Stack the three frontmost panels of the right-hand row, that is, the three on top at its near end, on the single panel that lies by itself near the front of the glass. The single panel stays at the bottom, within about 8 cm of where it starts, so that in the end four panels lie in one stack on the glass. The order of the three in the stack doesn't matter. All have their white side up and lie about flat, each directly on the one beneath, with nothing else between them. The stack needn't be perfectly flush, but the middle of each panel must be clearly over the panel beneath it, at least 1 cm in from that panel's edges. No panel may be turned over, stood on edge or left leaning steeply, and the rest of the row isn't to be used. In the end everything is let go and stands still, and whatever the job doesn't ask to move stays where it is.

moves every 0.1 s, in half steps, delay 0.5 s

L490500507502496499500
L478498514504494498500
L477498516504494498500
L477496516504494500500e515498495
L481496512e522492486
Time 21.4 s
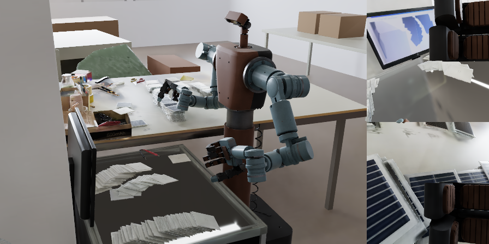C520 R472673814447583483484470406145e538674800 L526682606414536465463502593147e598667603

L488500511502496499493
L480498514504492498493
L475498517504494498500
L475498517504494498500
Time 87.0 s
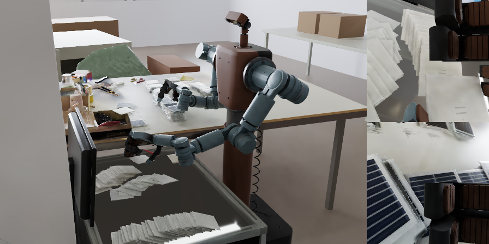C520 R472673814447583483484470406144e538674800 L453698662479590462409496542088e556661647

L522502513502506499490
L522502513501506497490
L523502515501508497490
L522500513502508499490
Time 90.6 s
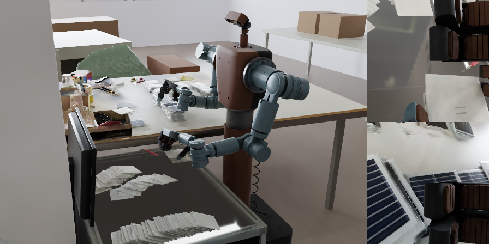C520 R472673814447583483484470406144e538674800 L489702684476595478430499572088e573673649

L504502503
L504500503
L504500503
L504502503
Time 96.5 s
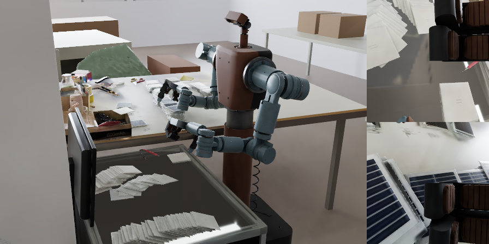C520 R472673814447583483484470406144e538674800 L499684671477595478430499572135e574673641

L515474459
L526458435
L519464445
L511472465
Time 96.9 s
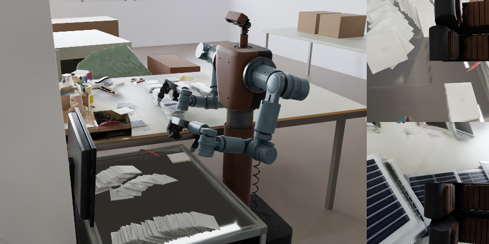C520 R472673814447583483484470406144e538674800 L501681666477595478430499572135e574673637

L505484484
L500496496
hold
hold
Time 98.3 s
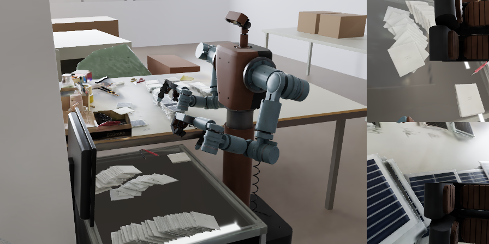C520 R472673814447583483484470406144e538674800 L505672653477595478430499571135e572670628

done
